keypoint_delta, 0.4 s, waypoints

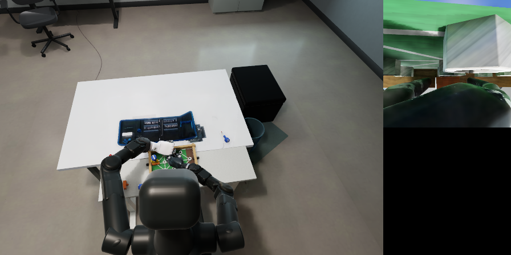R -109 1212 618, -23 50 83, -96 0 -26, 46, tips -34 82 169, -36 147 180, -33 94 115, -52 94 112, -70 99 108. L -115 1133 629, 27 77 58, 91 0 -42, 44, tips 3 86 165, 5 151 179, 14 99 111, 32 102 111, 50 107 111. Camera 1237, 1 82 57, 100 -2 0

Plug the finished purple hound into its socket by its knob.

R544463449490509498480483501t500500500 L471453459526481504500497508t500498500i500504500l500500500
